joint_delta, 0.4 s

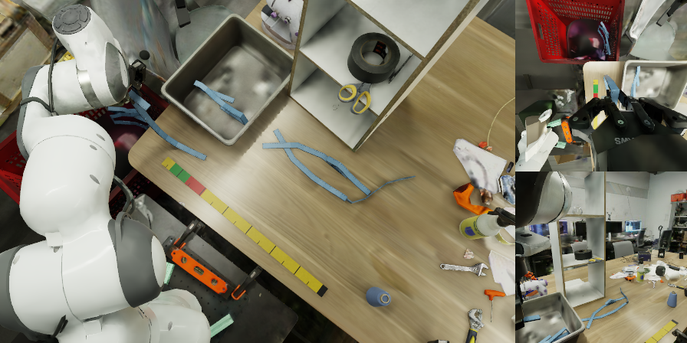R joints 34 5 17 -120 -5 127 141, 367 429 355, 2 1 -100, 100 3 2, 19. Camera 224 -94 1320, 19 15 -97, 64 -77 1

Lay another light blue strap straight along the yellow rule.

R531537515725503295539481
